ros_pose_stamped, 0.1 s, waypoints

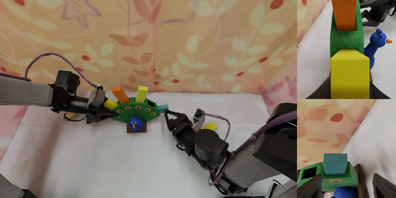R 271 -76 81, 82 48 -30, -12 -36 -93, 58. L 299 118 84, -2 -94 -33, -99 -1 10, 27. Camera 53 3 574, 52 -1 -86, -1 -100 0
right_pose: {position: {x: 0.2714, y: -0.0763, z: 0.0806}, orientation: {x: -0.742, y: 0.311, z: -0.356, w: 0.475}}
right_gripper: {position: 0.0576}
left_pose: {position: {x: 0.2994, y: 0.1175, z: 0.0841}, orientation: {x: 0.600, y: -0.552, z: 0.382, w: 0.436}}
left_gripper: {position: 0.0270}

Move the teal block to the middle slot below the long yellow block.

right_pose: {position: {x: 0.2838, y: -0.0626, z: 0.0919}, orientation: {x: -0.719, y: 0.298, z: -0.355, w: 0.518}}
right_gripper: {position: 0.0575}
left_pose: {position: {x: 0.2995, y: 0.1176, z: 0.0843}, orientation: {x: 0.602, y: -0.548, z: 0.378, w: 0.441}}
left_gripper: {position: 0.0000}
